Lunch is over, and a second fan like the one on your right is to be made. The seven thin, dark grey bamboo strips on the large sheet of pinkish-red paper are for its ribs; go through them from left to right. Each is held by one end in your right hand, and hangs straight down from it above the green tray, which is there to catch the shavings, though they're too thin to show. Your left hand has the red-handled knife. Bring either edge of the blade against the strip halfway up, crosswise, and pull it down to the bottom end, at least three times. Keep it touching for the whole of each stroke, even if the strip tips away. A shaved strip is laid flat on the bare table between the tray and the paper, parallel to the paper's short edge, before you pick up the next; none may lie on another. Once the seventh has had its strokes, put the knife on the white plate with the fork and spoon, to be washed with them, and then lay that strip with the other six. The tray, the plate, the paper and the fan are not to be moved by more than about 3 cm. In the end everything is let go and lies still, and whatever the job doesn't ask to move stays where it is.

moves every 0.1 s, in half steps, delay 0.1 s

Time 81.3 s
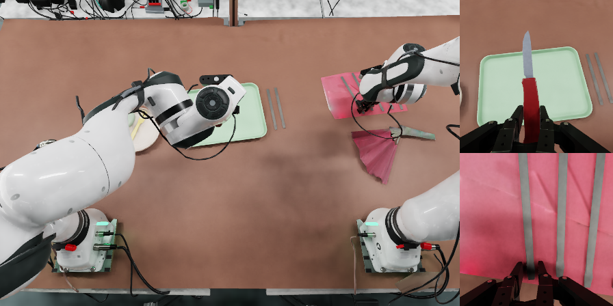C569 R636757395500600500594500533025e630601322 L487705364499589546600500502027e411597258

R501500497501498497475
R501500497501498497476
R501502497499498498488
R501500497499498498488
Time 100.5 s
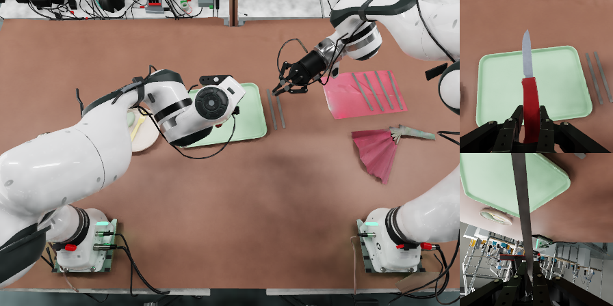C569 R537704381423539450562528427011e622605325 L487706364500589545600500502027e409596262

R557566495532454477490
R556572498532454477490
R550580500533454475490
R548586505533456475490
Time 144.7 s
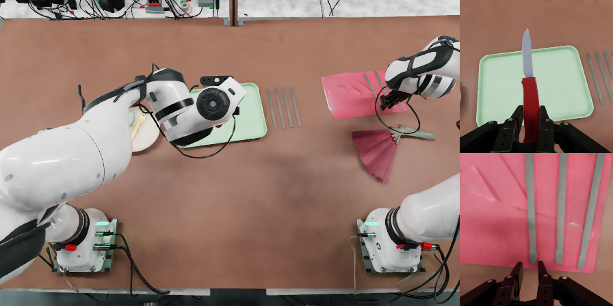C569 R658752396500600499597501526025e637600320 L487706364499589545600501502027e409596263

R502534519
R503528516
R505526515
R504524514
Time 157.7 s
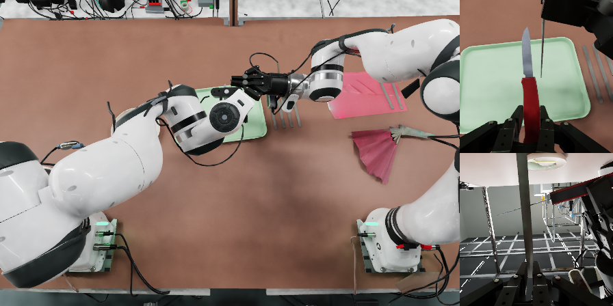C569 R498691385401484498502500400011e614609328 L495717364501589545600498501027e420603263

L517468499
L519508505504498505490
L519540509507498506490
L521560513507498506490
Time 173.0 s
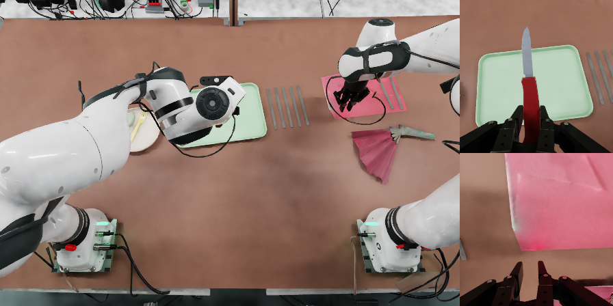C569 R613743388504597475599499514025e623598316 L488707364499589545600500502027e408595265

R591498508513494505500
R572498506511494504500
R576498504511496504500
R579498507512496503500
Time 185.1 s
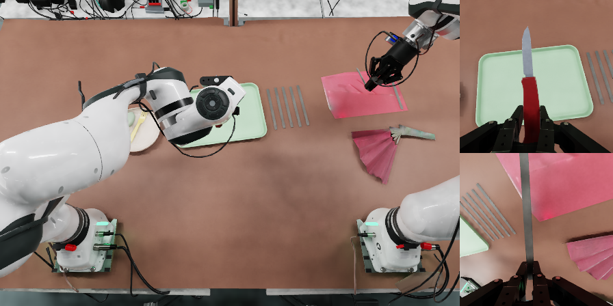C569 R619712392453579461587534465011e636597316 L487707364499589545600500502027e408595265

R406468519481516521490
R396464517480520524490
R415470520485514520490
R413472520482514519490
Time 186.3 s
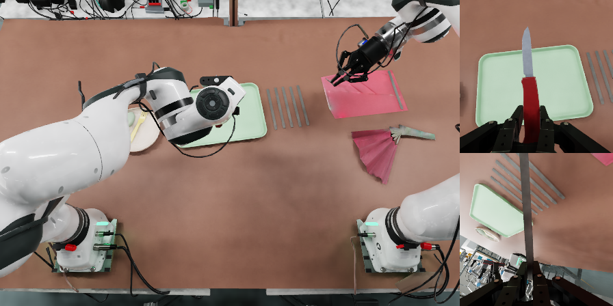C569 R585702390428554457567538436011e634599319 L487707364499589545600500502027e408595265

R406476508481518521490
R394472507479520522490
R414476507484516518490
R412478508484516518490
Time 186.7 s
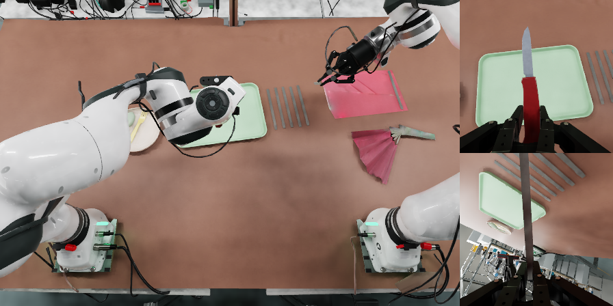C569 R573700389420544459558536427011e632600320 L487707364499589545600500502027e408595265

R406478510483518521490
R396478512481522521490
R414484513486518517490
R411488515486518517490
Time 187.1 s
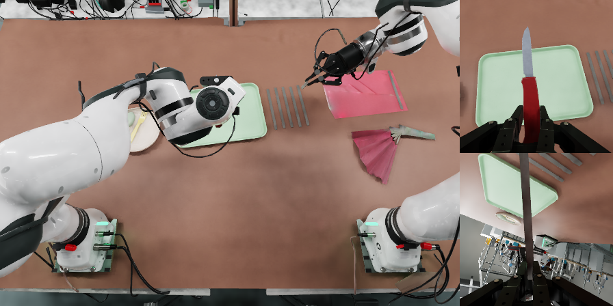C569 R561697387414533461550533420011e630600321 L487707364499589545600500502027e408595265

R406484515484520518490
R395482515481522521490
R415486515486518517490
R412488514484518518490
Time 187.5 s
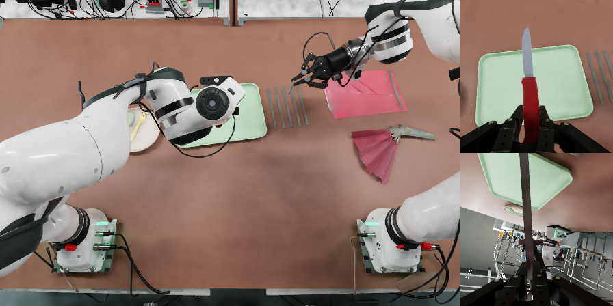C569 R549695386409523465540529413011e628601321 L487707364499589545600500502027e408595265

R407486517482520519490
R398484516480522520490
R415490515485518515490
R412490514485518515490
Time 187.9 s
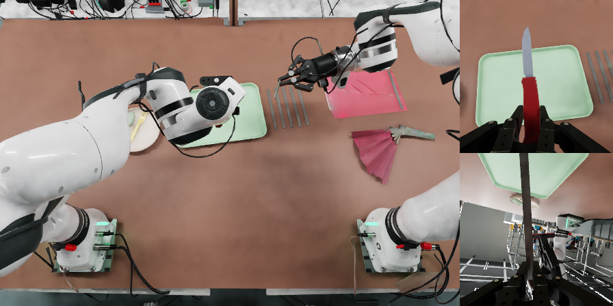C569 R537694385405513471531523408011e626602322 L487707364499589545600500502027e408595265

R409488516484520518490
R398486516481524521490
R415490515484520518490
R412494514483520516490
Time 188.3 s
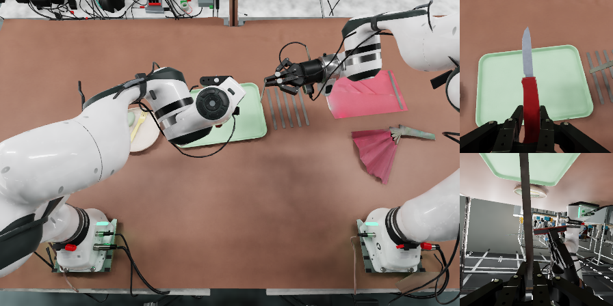C569 R525693384402504478522517404011e623603323 L487707364499589545600500502027e408595265

R411492517483520516490
R410490519484520518490
R416492517485518515490
R427494517487516515490
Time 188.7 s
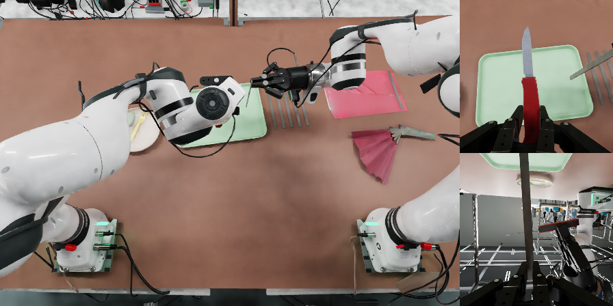C569 R513692383401495486514509401011e620605324 L487707364499589545600500502027e408595265

R439494520489516514490
R447494523492514512490
R455494526493514509490
R461496526495512509490
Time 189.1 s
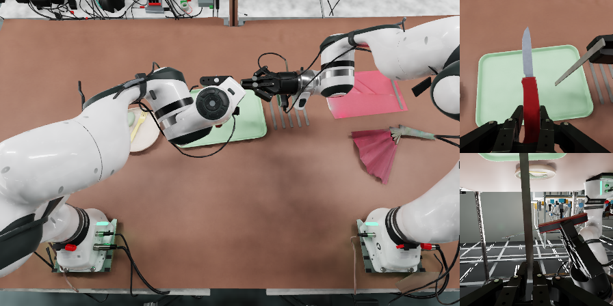C569 R506692382401490491509503400011e617606326 L487707364499589545600500502027e408595265

R463494525497512508490
R463494525499512507490
R463494525499512507490
R463496525499510507490
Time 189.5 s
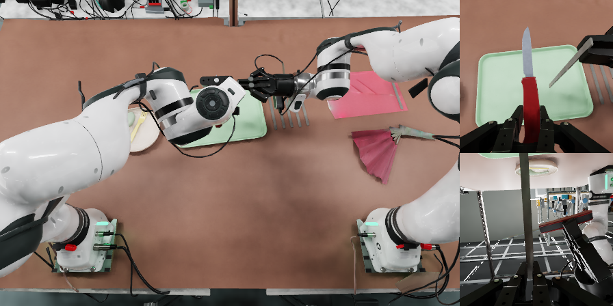C569 R503692382401487494506500400011e616607326 L487707364499589545600500502027e408595265

R467496525501510506490
R474496526502508506490
R477496527502508506490
R480496528504508505490
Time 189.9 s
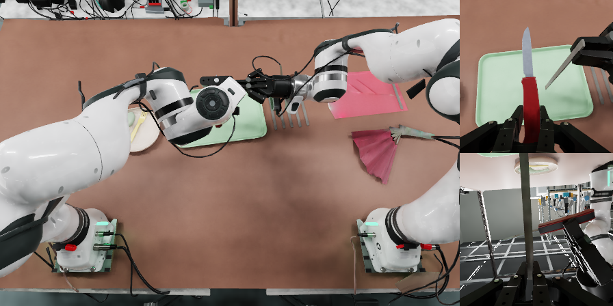C569 R501692382401486495505498400011e616607326 L487707364499589545600500502027e408595265

R480496528504508505490
R480494528504508505490
R482498523503506503490
R485500515
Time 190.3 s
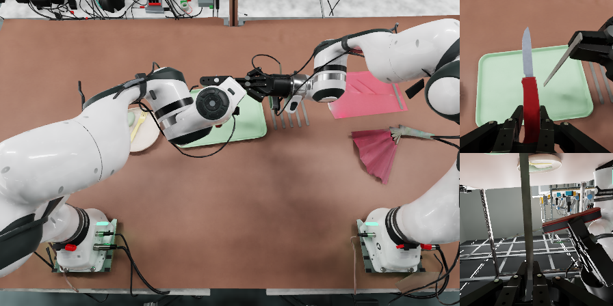C569 R500691384401485497503498400011e615608327 L487707364499589545600500502027e408595265

R491502508
R497500503
hold
R504498500
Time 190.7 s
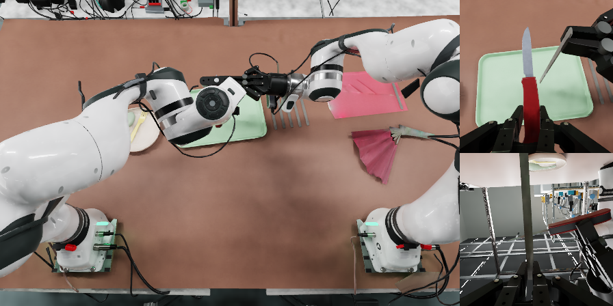C569 R498692385401484498502499400011e614609328 L488707364499589545600500502027e408595265

R504498498
R504498498
R504498498
R504498498
R504498498
R504498498
R504498498
R504498498
R504498498
R504498498
R504498498
R504498498
R504498498
R504498498 L523510497
R503498497 L543520494
R503498497 L555532496
R502498495 L556538504
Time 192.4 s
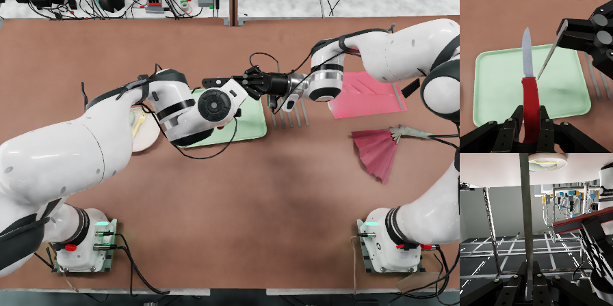C569 R498691386401484499502499400011e614609328 L490708362500590544600499501027e410596265

R501498497 L544548511
L535558515506498504490
L524566516504498505490
L517570514
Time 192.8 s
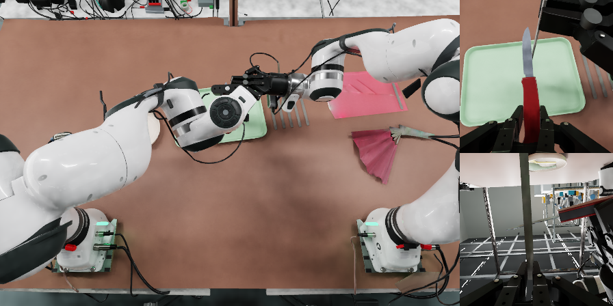C569 R498691385401485498502500400011e615609328 L496715362500590544600499501027e416600265

L515572513
L512572512
L513572510
L513572510
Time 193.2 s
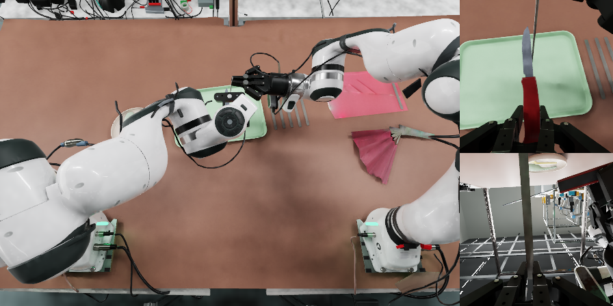C569 R499691386401485499501499400012e615609327 L496725362499589545600500502027e423605265

L515574509
L516574511
L516574511
L516576511
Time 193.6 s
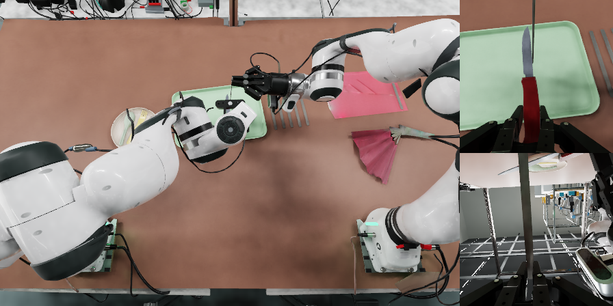C569 R499691386401485499501500400012e615609327 L497735362499589545600500502027e428610266

L516574511
L513570510
L487554510
L460536509
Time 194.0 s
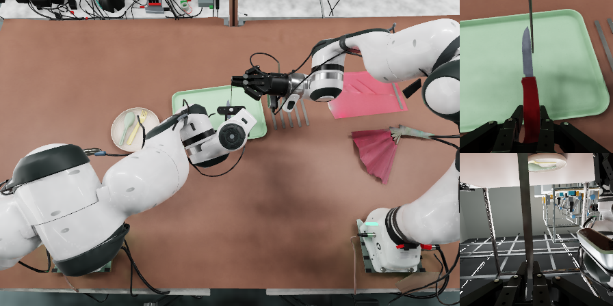C569 R499691385401485499502500400011e615609327 L497744362499589545600501501027e433615267

L453480507
L452432501
L468380497
L479346483
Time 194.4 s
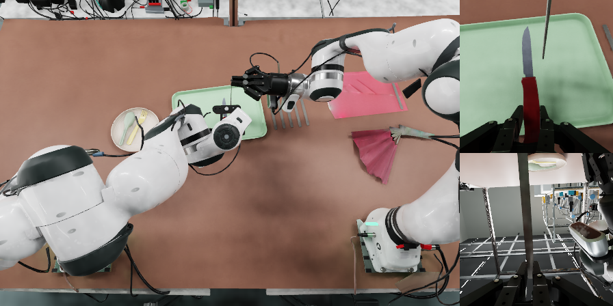C569 R498691385401485498502499400011e615609327 L493743366499588548600500502027e433614266

L488334472491502500490
L495336469489502500490
L502374471489502500490
L511408476490500502490
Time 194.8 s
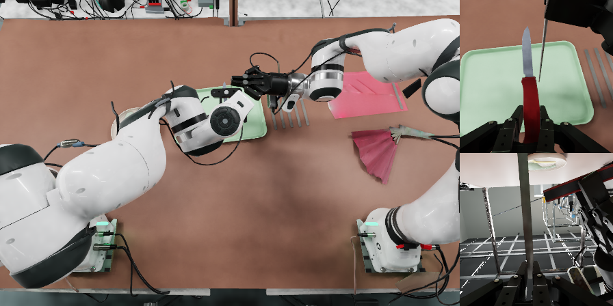C569 R498691385401485498502499400011e615609327 L494718366500587549600499502027e422604263

L519462483493500503490
L522500490
L522532495
L523552499
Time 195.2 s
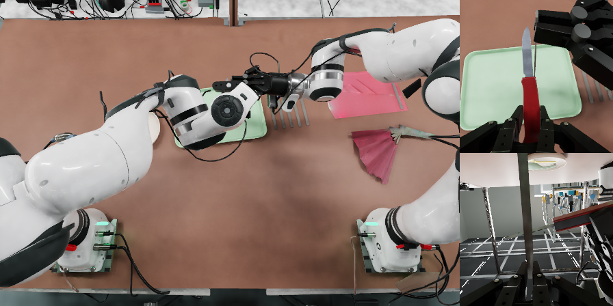C569 R498691385401485498502499400011e615609327 L497711363501589546600498501027e417600264

L522562506
L523568512
L523572512
L523574512
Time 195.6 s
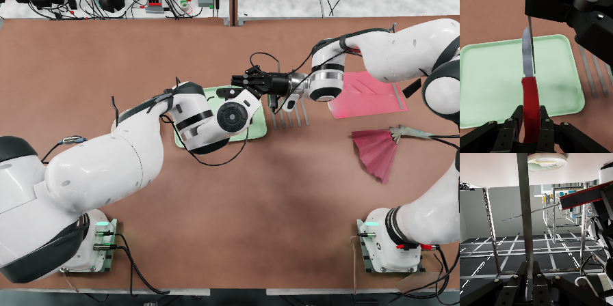C569 R499691386401485499502499400011e615609327 L499719362500589545600500501027e421603265

L524574511
L524574511
L524574511
L524574511
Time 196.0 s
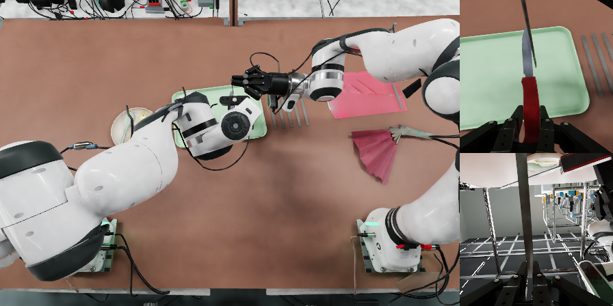C569 R499691386401485499502499400011e615609327 L500729362499589545600500501027e427608265

L526574510
L526574510
L524572509
L521572508
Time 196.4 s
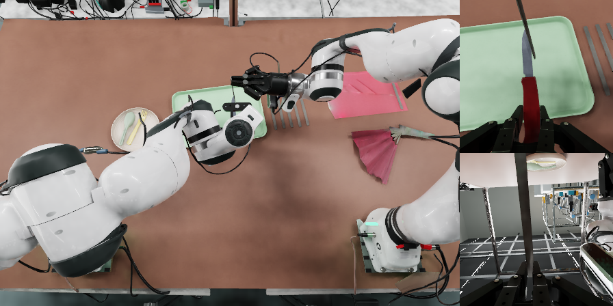C569 R498691385401485498502499400011e615609327 L502739362499589545600501501027e433614267

L492554508
L464538507
L450482506
L444432501
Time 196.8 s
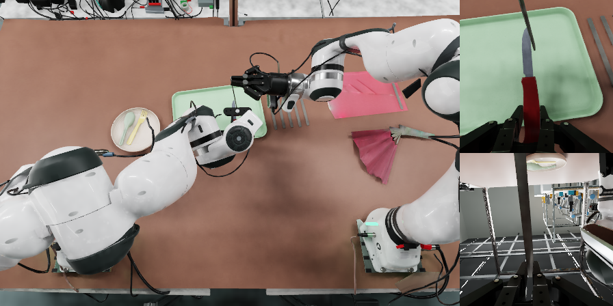C569 R498691385401485498502499400011e615609327 L501746363499589547600501500027e436618267

L453382497
L462348482495498498490
L468336472491500500490
L475336467489500500490
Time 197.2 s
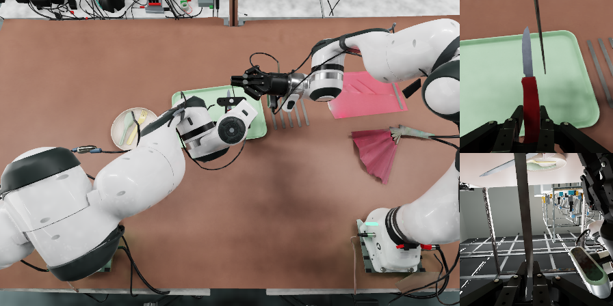C569 R498691385401485498502499400011e615609327 L498731367500587550600500502027e430611265

L486374469487500501490
L497410473490500502490
L510466478493500503490
L519502488
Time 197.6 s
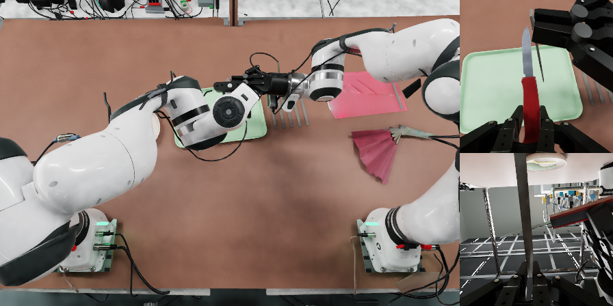C569 R498691385401485498502499400011e615609327 L498711364501588547600498501027e418601264

L525532493
L531550497
L529562507
L531568511
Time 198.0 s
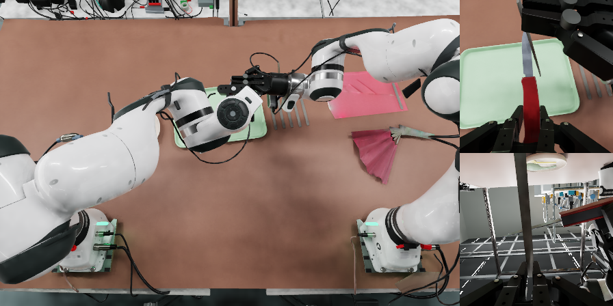C569 R499691386401485499502499400011e615609328 L500714362501589545600499500027e419602265

L532572512
L532572512
L533572512
L533572510
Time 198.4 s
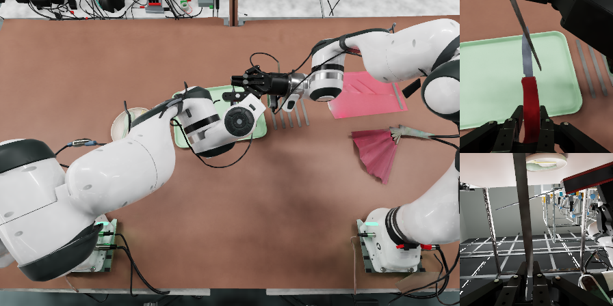C569 R499691386401485499502499400012e615609328 L503724362499589545600500500027e425607265

L533572510
L534572509
L535572511
L535572511
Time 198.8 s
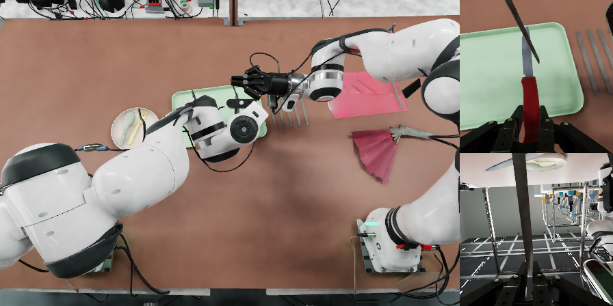C569 R498691385401485498502499400011e614609328 L506733362499589546600501500027e431613266

L533572510
L530570509
L499554507
L468538507499494498490
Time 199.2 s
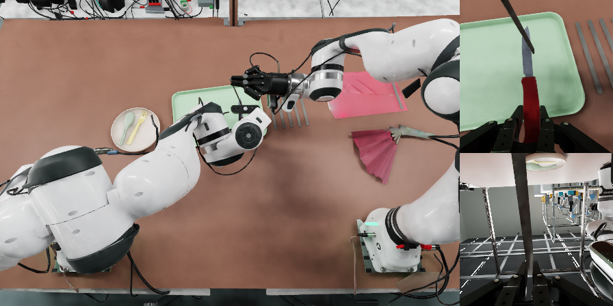C569 R498691385401485498502499400011e614609328 L508742363499589546600501499027e436618267

L444486507498494496490
L428440505497494497490
L419398500497494497490
L418372488495498498490
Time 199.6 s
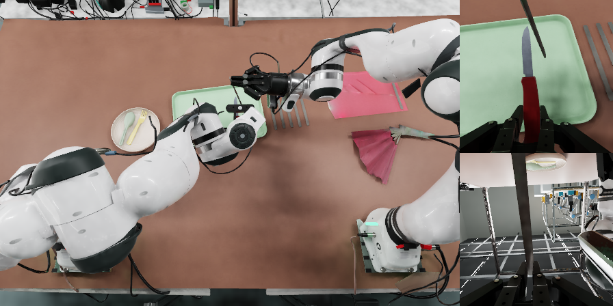C569 R498691385401485498502499400011e614609328 L503742366499588548600501501027e435618267

L419362474491500500490
L419364465489500500490
L426368465488500503490
L432372464488500503490
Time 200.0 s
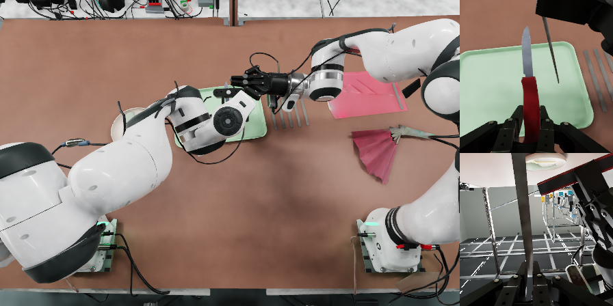C569 R498691385401485498502499400011e614609328 L495721368500587550600499502027e423605264

L451416467487500501490
L467458469488498498490
L478494475491498500490
L483506481494498501490
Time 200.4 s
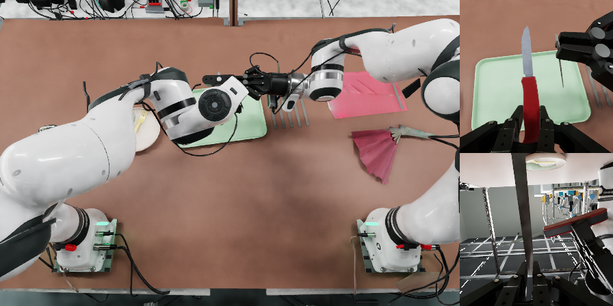C569 R498691385401485498502499400011e614609328 L489707366500588547600499501027e410596265

L489506485
L494500487
L495498489
L497496493
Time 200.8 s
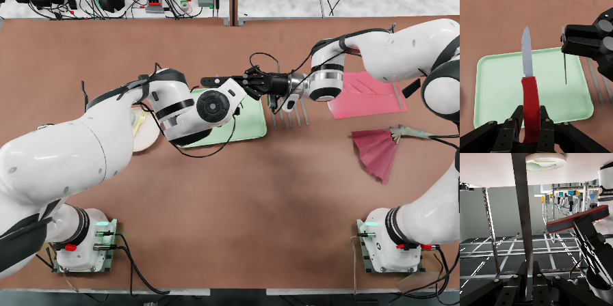C569 R498691385401484498502499400011e614609328 L488708365499588547600500501027e409595265

L496496495
L497498497
hold
hold
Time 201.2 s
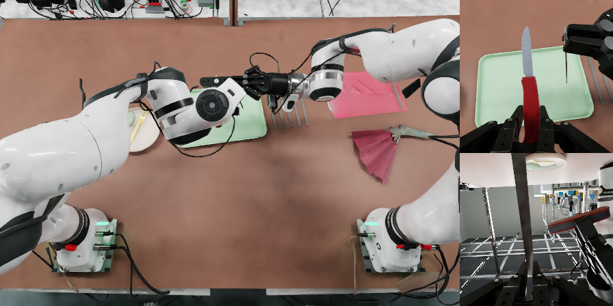C569 R498691385401484498502499400011e614609328 L487707364499589546600500502027e408595266

hold
hold
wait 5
R517502499505494496490
R534502498509488492490
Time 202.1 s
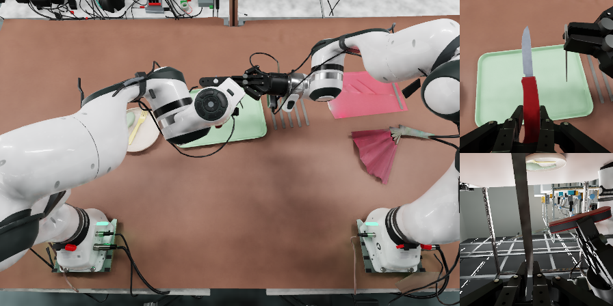C569 R498691385401485498502500400011e615609328 L487707364500589545600499502027e407594266

R561504500518480486490
R585502504524474481490
R572494506520478485490
R577488501521476484490
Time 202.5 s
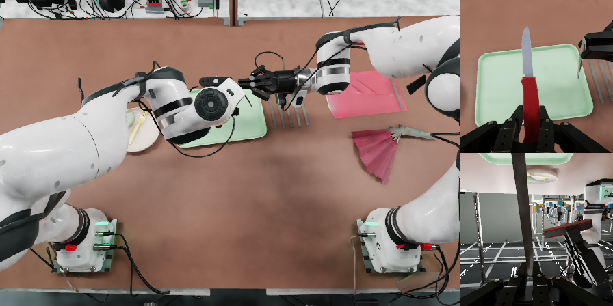C569 R506695385401493487513508401011e617608328 L487707364500589545600499502027e407594266

R579490492522472481490
R561490489518476486490
R568492492520474485490
R577496491521472484490
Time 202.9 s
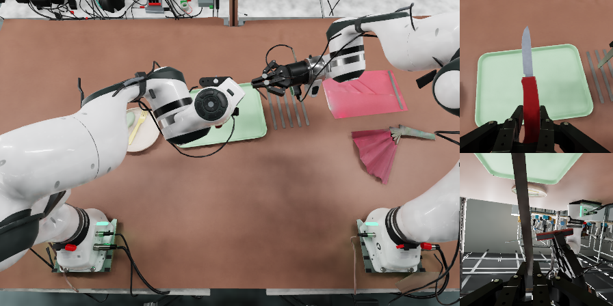C569 R517696385403505474526516405011e620607327 L487707364500589545600499502027e407594266

R562496493516476487490
R570498496518474486490
R577502492521470484490
R561498491518476486490
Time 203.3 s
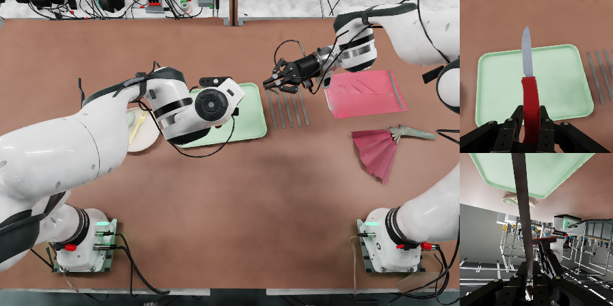C569 R528698385409517463540523411011e622606327 L487707364499589545600500502027e407594266

R567500495520474485490
R574506490521470484490
R561502489519474488490 L503498501
R566506491521472489490 L503498501
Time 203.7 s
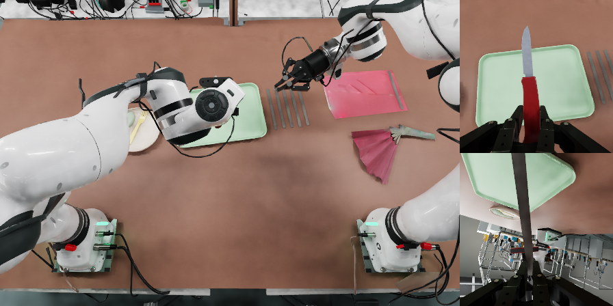C569 R538702384417530454554526420011e624606327 L487708364499589545600500502027e408595266

R574512490525468487490 L503498501
R561508489519474489490
R565512489521472489490
R571518487522468486490
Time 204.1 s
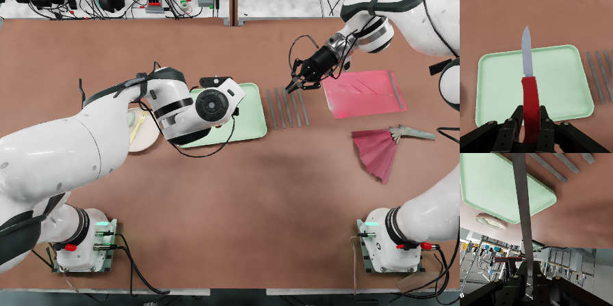C569 R548706385426543448566529430011e624606327 L487707364499589545600500502027e408595266

R557512486519472489490
R561516489521470489490
R566524486524466485490
R553520488519472488490
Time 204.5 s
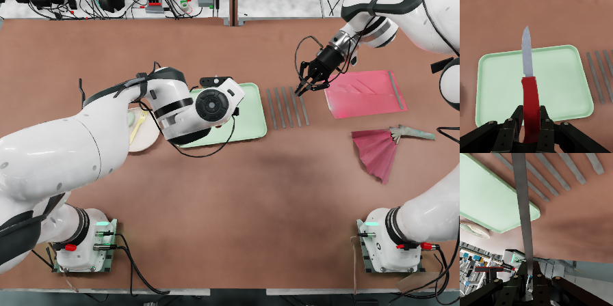C569 R558711384437554444577529442011e624606327 L487707364499589545600500502027e408595266

R554528489522470486490
R557538490525468483490
R546530491522472486490
R545538489522470486490
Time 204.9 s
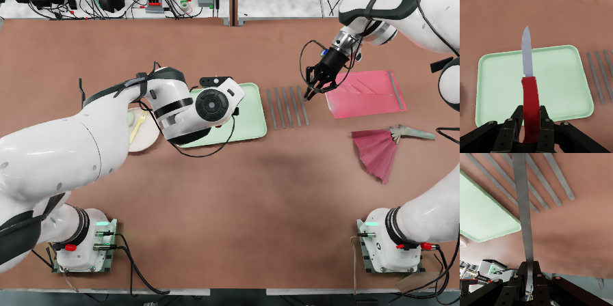C569 R567717384451565442586526457011e624606327 L487707364499589545600500502027e408595266

R552546488525468483490
R545538487520472487490
R545548483522470486490
R548556481523468483490
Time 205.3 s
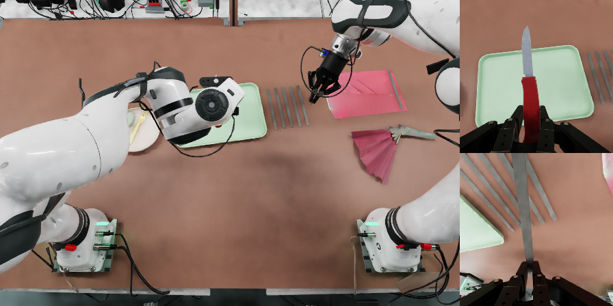C569 R574724385465575444593522471011e622606326 L487707364499589545600500502027e408595266

R540546481519472488490
R538554477520470485490
R539562479522466481490
R533550481520472485490
